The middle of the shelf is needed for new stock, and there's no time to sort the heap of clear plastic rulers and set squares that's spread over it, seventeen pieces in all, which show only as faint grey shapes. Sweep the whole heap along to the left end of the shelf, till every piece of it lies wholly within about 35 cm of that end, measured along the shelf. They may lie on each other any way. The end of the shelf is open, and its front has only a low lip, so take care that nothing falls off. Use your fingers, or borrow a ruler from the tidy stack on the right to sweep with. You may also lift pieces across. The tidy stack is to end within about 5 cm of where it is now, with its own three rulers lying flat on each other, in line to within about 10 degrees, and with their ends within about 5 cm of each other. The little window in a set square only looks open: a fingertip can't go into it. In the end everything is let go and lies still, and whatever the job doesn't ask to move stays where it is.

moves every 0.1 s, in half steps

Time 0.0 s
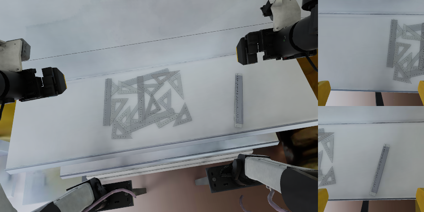C567 R560604328495588546599499514094 L420605307493589544598499518094

L510524513498502500460
L519548527496502499460
L534586549494504499481
L544608562494504499500
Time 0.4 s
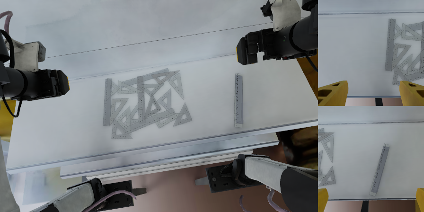C567 R560604328495588546599499514094 L422612312494590543599499515055

L550628565490504499500
L548638563488502498500
L544642560486502500500
L543642558486502500500
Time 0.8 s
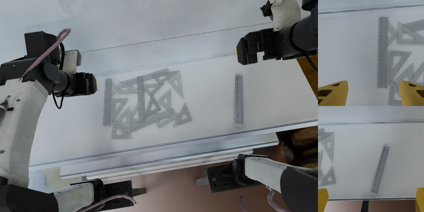C567 R560604328495588546599499514094 L432639325497593538600500509055

L537646555488502500500
L534648551488502500500
L525640538490500499500
L520632529492500499500
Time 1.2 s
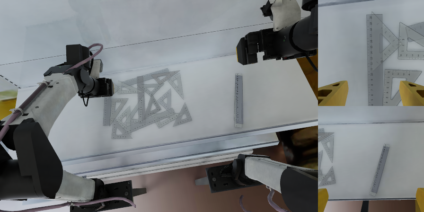C567 R560604328495588546599499514094 L437664334498594533600500506055

L510596513
L507568505
L506542503
L505534505
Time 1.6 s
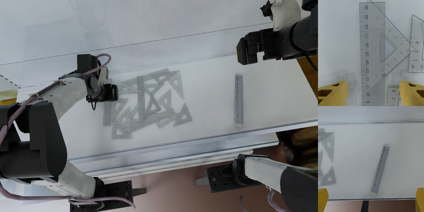C567 R560604328495588546599499514094 L437675335498595531600500506055

L504536503
L504536503
L504526501
L504520499
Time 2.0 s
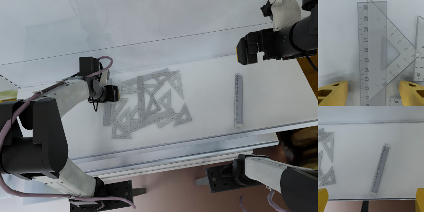C567 R560604328495588546599499514094 L437678336498594533600500506054

L505520493
L505520493
L505520493
L505520493
L505520493
L505520493
L505518491
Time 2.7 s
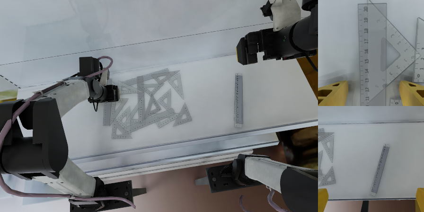C567 R560604328495588546599499514094 L437678336498594534600500507054

L505520491
L505518491496500499466
L505518491496500499466
L506520489494500499485
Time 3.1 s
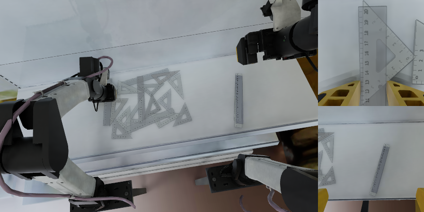C567 R560604328495588546599499514094 L437678337498594535600500507027

L504520488494500499495
L504520488494500499495
L504520486494500499495
L504520486494500499504
L504520486492500499500
L504520486492500499500
L504520488494500499500
L504518488494500499500
L504520486494500499500
L504520488494500499500
L504520486492500499500
L504502488492500499500
L501482490494500499500
L516464498
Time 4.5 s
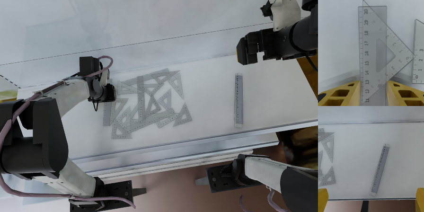C567 R560604328495588546599499514094 L438678336498595532600500507027

L532448502
L580440519
L620434536508498499500
L649436550514496500500
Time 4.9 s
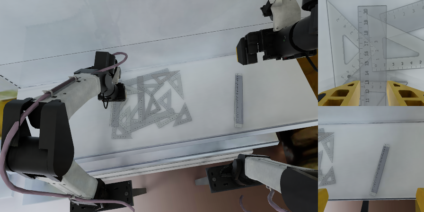C567 R560604328495588546599499514094 L452673335498596527600501502027

L652446555514490498500
L649468546508486499500
L648478542506484499500
L651478544508484499500
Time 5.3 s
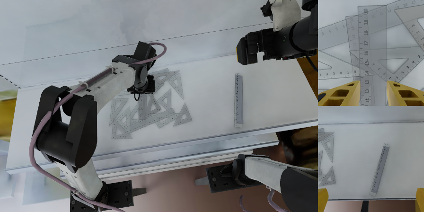C567 R560604328495588546599499514094 L479671340497596527600502502027

L653478545510484497500
L655482545510484497500
L655488545510486497500
L646498544510486497500
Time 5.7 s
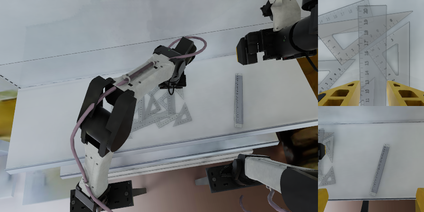C567 R560604328495588546599499514094 L502671344496596528600503503027

L634506540510488497500
L589512530510488497500
L553516525510490497500
L520514519508492497500
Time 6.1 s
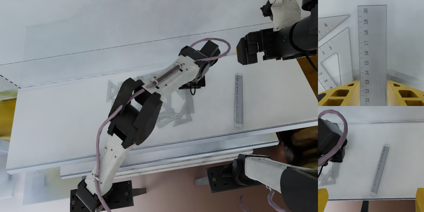C567 R560604328495588546599499514094 L519678347495596529600503506027

L510510519508494497500
L506514517506496497500
L501526510
L497524506
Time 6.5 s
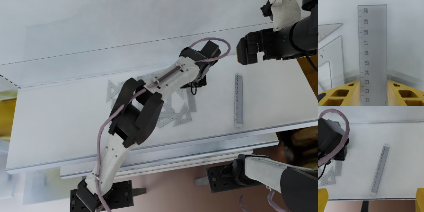C567 R560604328495588546599499514094 L521678349497595532600500508027

L494522501
L492520499
L492520499
L492520499
L492522499
L492520499
L492520499
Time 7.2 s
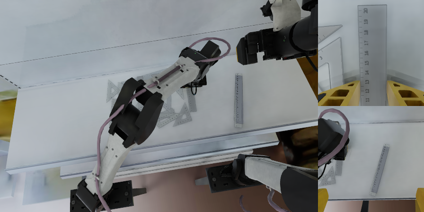C567 R560604328495588546599499514094 L521678349497595533600500508027

L492520499499498504514
L492522499499498504506
L490522497497498506500
L489522494495498505500
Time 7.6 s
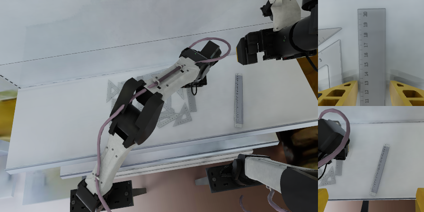C567 R560604328495588546599499514094 L522678350497594534600500508033

L491522495496498503500
L491522495496498503500
L491522495496498503500
L491522495496498503488
L491522495496498503488
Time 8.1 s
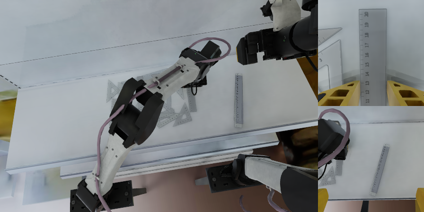C567 R560604328495588546599499514094 L522678350497594534600500508027

L493522493496498503494
L493522493496498503494
L493522493496498503494
L493522493496498503504
L464526485495498505500
L434530479495498507500
L427528472493498509500
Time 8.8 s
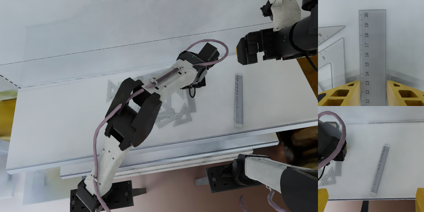C567 R560604328495588546599499514094 L520678349499593537600498508027

L406522475490498511500
L393520482489498509500
L399520487489498509500
L397520486489500507500
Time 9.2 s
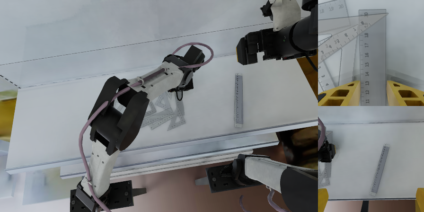C567 R560604328495588546599499514094 L507678346496593536599500510027

L397518484491502507500
L405520483491502507500
L403522483489502507500
L400526481491502507500
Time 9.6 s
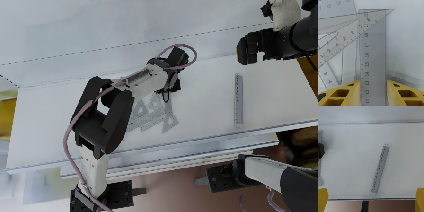C567 R560604328495588546599499514094 L497678345496593536599500511027

L406524479491502507500
L400526477489502507500
L398520476489502505500
L382520478489502505500
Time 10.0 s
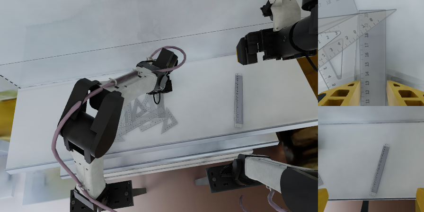C567 R560604328495588546599499514094 L486678344497593537599499511027

L369520470487504506500
L386524475489504507500
L389522473489506505500
L374522465487506506500
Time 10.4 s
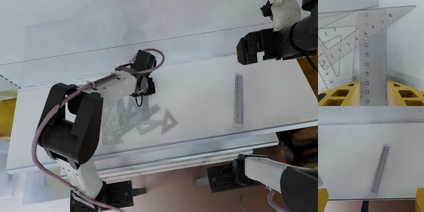C567 R560604328495588546599499514094 L474678343496593537599499512027

L387524469487506506500
L415526471489508505500
L399522470490506503500
L380522464487506504500
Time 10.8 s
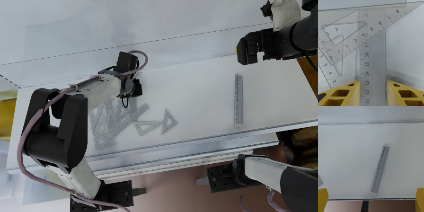C567 R560604328495588546599499514094 L461678341496593537599499512027

L400520466487504504500
L386518463487506504500
L394522466489504505500
L420524467490506503500
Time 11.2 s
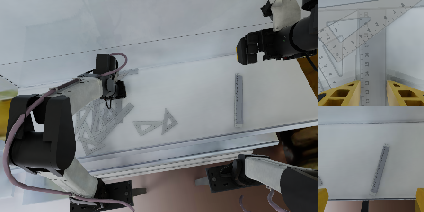C567 R560604328495588546599499514094 L447678339496593536599500513027

L418526467490506503500
L410524466490504503500
L410522466489502505500
L402526467489500507500
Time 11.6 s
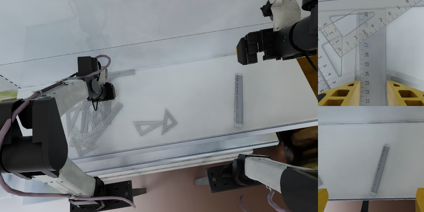C567 R560604328495588546599499514094 L436678338498593536599498511027

L402528467491502507500
L394522466491500507500
L388522463489502507500
L407520468489500509500
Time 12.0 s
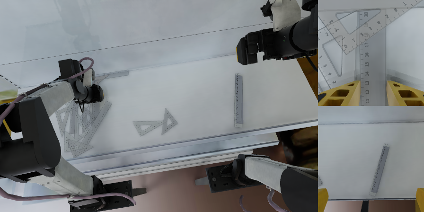C567 R560604328495588546599499514094 L425678336498593536599497512027

L433522473489504507500
L443518476491504505500
L451516477492502503500
L460520479490502503500
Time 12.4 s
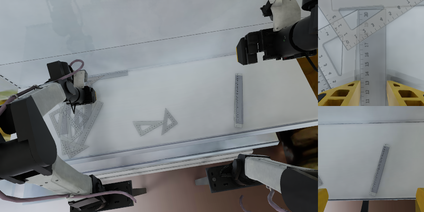C567 R560604328495588546599499514094 L416678335497593537599499511027

L483506490490502503500
L500492498490502501500
L500492500492500501500
L498496500
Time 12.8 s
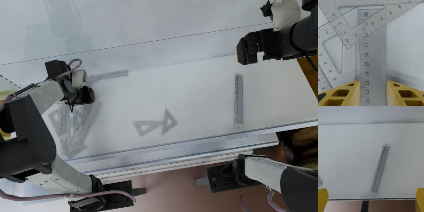C567 R560604328495588546599499514094 L416678334498594534599498510027

L494498501
L494500501
L500500500500500500500
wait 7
L471508490498500502500
L444516480497498504500
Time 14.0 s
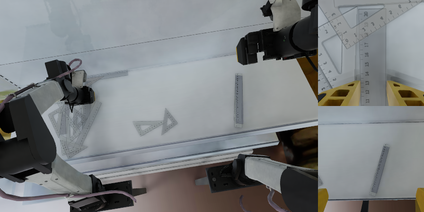C567 R560604328495588546599499514094 L415678334498594534599498510027

L442518480
L430520479495498505500
L430520481493500505500
L430514483493500505500
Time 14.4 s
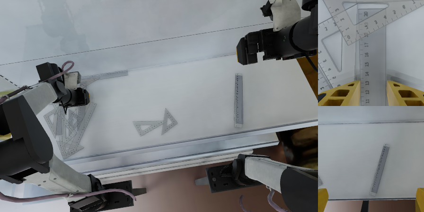C567 R560604328495588546599499514094 L411678333499594534599497510027

L414514482495498505500
L417512485495500505500
L448516485495502505500
L480504497495504505500
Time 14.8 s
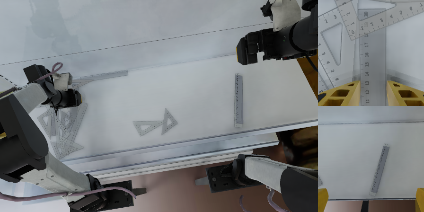C567 R560604328495588546599499514094 L403678332498594535599498511027

L496494503494502503500
L493494505496502503500
L491496505
L489498505
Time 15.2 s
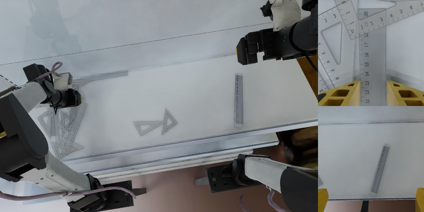C567 R560604328495588546599499514094 L402678332499594533599497511027

L491498505
L500500500500500500500
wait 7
L502488500500500500514
L502476498500500500512
L500464500502500502476
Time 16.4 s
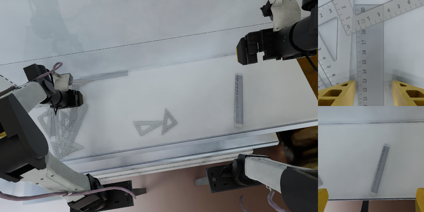C567 R560604328495588546599499514094 L403678330500595531599496511032

L497454504504500503469
L519436523514500504482
L537420539521500507482
L582412565541498509482
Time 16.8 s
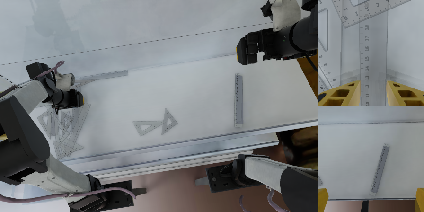C567 R560604328495588546599499514094 L408675330500595530599497510027

L616414580557494512490
L638428585563490510490
L641442579560486506490
L635456576558484504490
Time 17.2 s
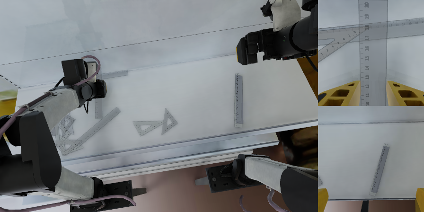C567 R560604328495588546599499514094 L432670343494582557600502507027

L631464576560480504490
L636474587557484499490
L659480606553494495490
L500500500500500500490
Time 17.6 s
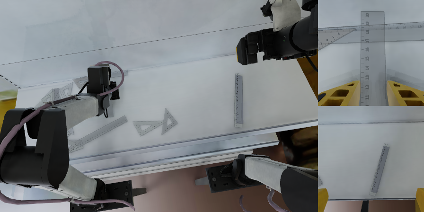C567 R560604328495588546599499514094 L437674344481576562598511516027

L500500500500500500490
L453462508509498493490
L493472525516504498490
L506476517510508497490
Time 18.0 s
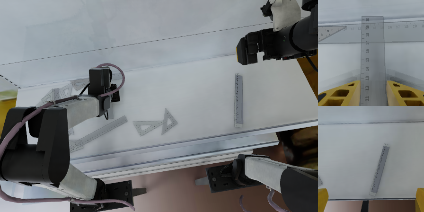C567 R560604328495588546599499514094 L437676342481578559598511517027

L510474519512508498490
L509472521512506498490
L507472521510506497490
L507470521510504497490
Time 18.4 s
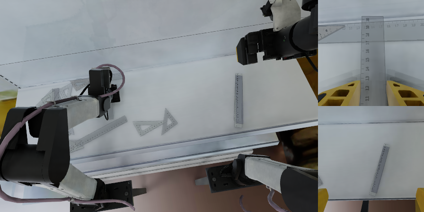C567 R560604328495588546599499514094 L437676342481578560598511516027

L507470523512506498490
L526456516507506491504
L545444510504506486500
L576434518505506480500
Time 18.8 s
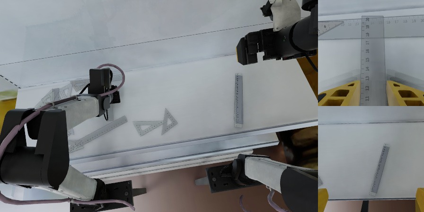C567 R560604328495588546599499514094 L438676340482581556598511516027

L607432526505506474500
L622440540511504477500
L621448546519502480500
L589468546518498486500
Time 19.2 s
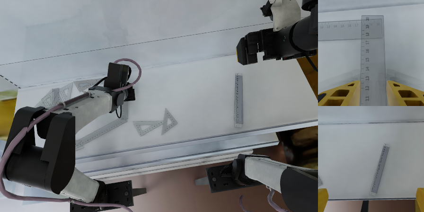C567 R560604328495588546599499514094 L457674340492584553599503510027

L556490538515494490500
L525492538515492494500
L515488536517494494500
L512496530513498496500
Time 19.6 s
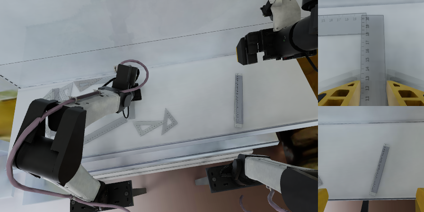C567 R560604328495588546599499514094 L460677342491583556599501513027

L511504524511500495500
L510502515506500497500
L509498509
L509496507
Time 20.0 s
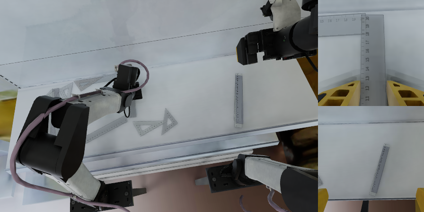C567 R560604328495588546599499514094 L460678344492581558599501513027

L509496505
L509496507
L509496507
L509496507
L509496507
L509496505
L509496505
L509496505
L509496505
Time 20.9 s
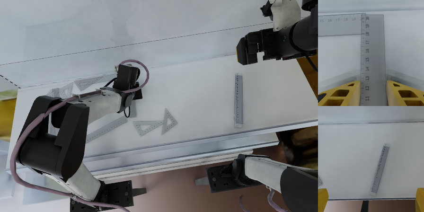C567 R560604328495588546599499514094 L460678344491581558599500514027

L509496505
L507496505
L507496505
L507496505
L507480505508502499500
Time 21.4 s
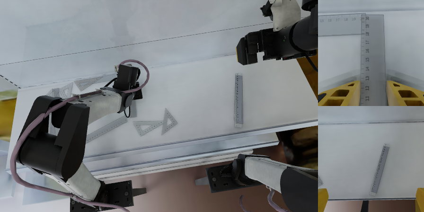C567 R560604328495588546599499514094 L460678344491581558599500514027

L509464507514502500500
L516452504514502500500
L520438505512500500500
L526450505510498499500
